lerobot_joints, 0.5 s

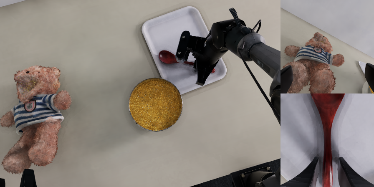R joints 3 116 -68 7 44 -60, 366 -259 20, 3 7 -100, 84 -54 -2, 26. L joints 3 -2 1 -35 23 1, 177 260 192, 96 -17 -25, 0 -83 56, 99. Camera 153 -9 798, 22 -7 -97, -27 -96 1
{"right_j1.pos": 2.8, "right_j2.pos": 116.4, "right_j3.pos": -67.9, "right_j4.pos": 7.3, "right_j5.pos": 43.6, "right_j6.pos": -59.8, "right_grip.pos": 26, "left_j1.pos": 3.5, "left_j2.pos": -1.8, "left_j3.pos": 1.3, "left_j4.pos": -34.9, "left_j5.pos": 22.6, "left_j6.pos": 1.0, "left_grip.pos": 100}

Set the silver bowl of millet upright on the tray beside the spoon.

{"right_j1.pos": 2.8, "right_j2.pos": 114.4, "right_j3.pos": -69.0, "right_j4.pos": 6.6, "right_j5.pos": 46.4, "right_j6.pos": -58.9, "right_grip.pos": 26, "left_j1.pos": 3.5, "left_j2.pos": -1.8, "left_j3.pos": 1.3, "left_j4.pos": -34.9, "left_j5.pos": 22.6, "left_j6.pos": 1.0, "left_grip.pos": 100}
